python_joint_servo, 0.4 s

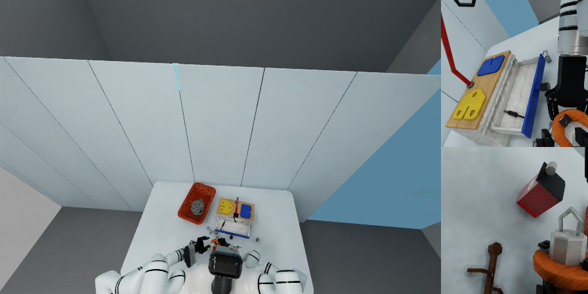R joints 8 110 -147 -92 -166 -30 -229, 249 21 56, 36 57 -74, 84 14 52, 30. L joints 10 -79 145 109 42 3 -26, 230 90 152, 49 -68 -55, -84 -18 -51, 38. Camera -67 14 1340, 68 2 -73, 5 -100 2
right.servo_j([0.136, 1.916, -2.565, -1.607, -2.892, -0.530, -3.998])
right.gripper.move(0.030)
left.servo_j([0.169, -1.375, 2.531, 1.894, 0.730, 0.059, -0.451])
left.gripper.move(0.038)

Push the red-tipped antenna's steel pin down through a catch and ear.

right.gripper.move(0.001)
left.servo_j([0.044, -1.459, 2.669, 1.989, 0.584, -0.324, -0.553])
left.gripper.move(0.021)
